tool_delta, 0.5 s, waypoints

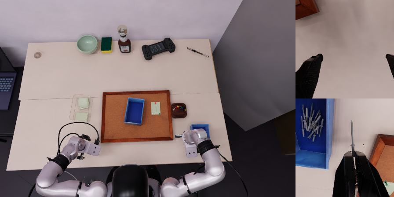R 207 1036 173, 7 99 11, -99 8 -13, 3. L -305 1057 124, 0 100 -1, -24 -2 -97, 81. Camera 1130, 1 94 35, 100 -1 0

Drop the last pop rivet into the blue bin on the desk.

R494417516506495525497 L500500500500500502501
